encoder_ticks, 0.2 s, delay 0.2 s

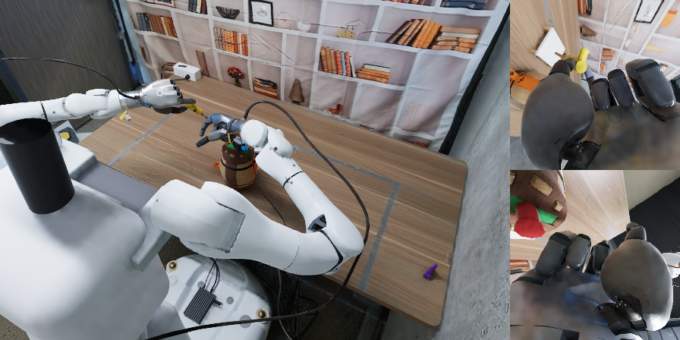R joints -22 -53 -49 -129 6 -17 29, 409 87 236, -35 52 -78, -90 -41 13, 47, tips -66 -135 233, -63 -194 232, -28 -136 138, -7 -141 132, 7 -152 120. L joints 91 79 -17 -123 70 -4 27, 506 203 274, 80 -4 -60, 45 -62 64, 19, tips -62 152 219, -63 183 219, -32 148 125, -15 158 120, 5 162 111. Camera -231 -439 965, 60 31 -73, 46 -89 0
1793,1440,1488,581,2115,1857,2382,47,-66,-135,233,-63,-194,232,-28,-136,138,-7,-141,132,7,-152,120,3083,2945,1857,650,2841,1997,2357,19,-62,152,219,-63,183,219,-32,148,125,-15,158,120,5,162,111

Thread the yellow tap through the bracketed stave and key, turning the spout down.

1738,1484,1395,510,1965,1759,2285,50,-65,-136,233,-63,-194,232,-28,-136,138,-7,-141,132,7,-152,120,3108,2836,1778,606,2793,1930,2213,0,-62,152,219,-63,182,219,-32,148,126,-15,158,120,5,162,111
